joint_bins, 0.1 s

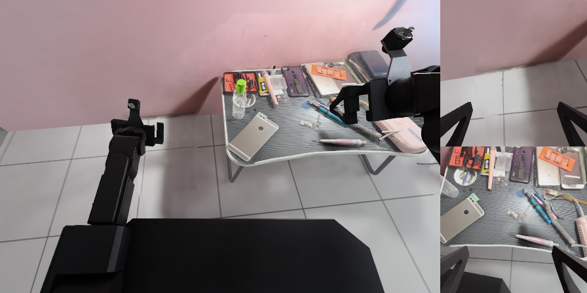R joints -19 43 22 -129 -36 -32 89, 497 -255 192, 57 10 -82, 18 -98 0, 99. L joints 5 -10 0 85 0 1 -35, 602 285 -20, 82 12 -56, 3 -98 -17, 100. Torso joints 340. Base. Camera 218 25 503, 50 1 -87, 0 -100 -1

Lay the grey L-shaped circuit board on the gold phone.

128 128 128 128 128 128 128 252 128 128 128 128 128 128 128 253 128 132 130 128
